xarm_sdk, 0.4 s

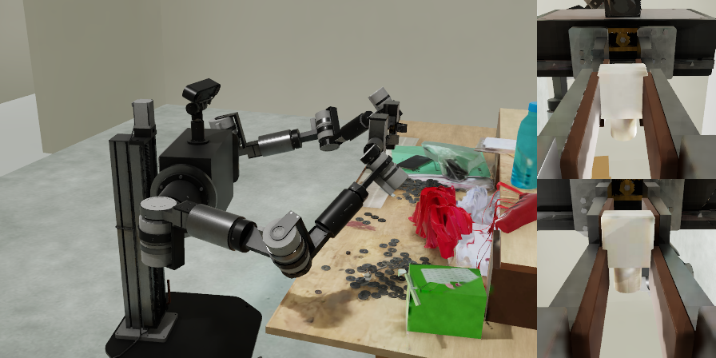R 654 -91 309, 14 99 -8, -2 -8 -100, 14. L 667 -68 307, -14 -99 8, 1 8 100, 15. Base. Head -18 22. Camera 563 -1863 802, -13 93 -34, 99 14 0
right.set_servo_cartesian([653.6, -91.4, 309.3, -94.7, 0.3, -8.0])
right.set_gripper_position(166)
left.set_servo_cartesian([667.1, -67.8, 307.2, 85.4, 0.0, -8.2])
left.set_gripper_position(168)
base.move(0.0, 0.0, 0.0)
head.move(-17.9, 21.9)

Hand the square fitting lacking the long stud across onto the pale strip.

right.set_servo_cartesian([653.7, -91.3, 309.2, -94.8, 0.3, -8.0])
right.set_gripper_position(486)
left.set_servo_cartesian([667.1, -67.7, 307.2, 85.4, 0.0, -8.2])
left.set_gripper_position(128)
head.move(-17.8, 22.0)
